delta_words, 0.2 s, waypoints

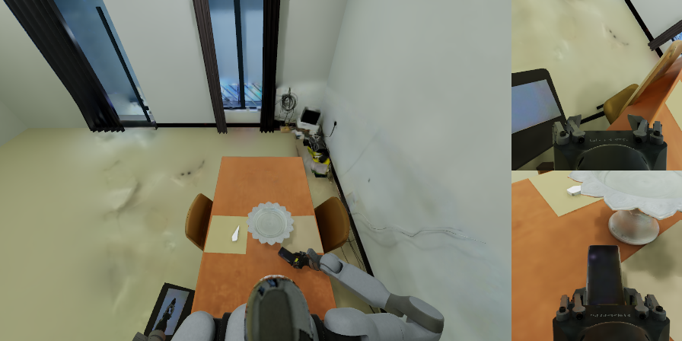R 202 1225 440, -51 77 39, 60 -1 80, 56. L -477 1262 210, -8 63 77, 52 -63 57, 75. Camera 1300, -1 72 70, 100 1 0

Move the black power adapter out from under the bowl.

R left 18 down 2 near 11 ccw 1 close 41 L right 17 up 17 away 18 tipnear 2 cw 4 tipleft 2 open 1
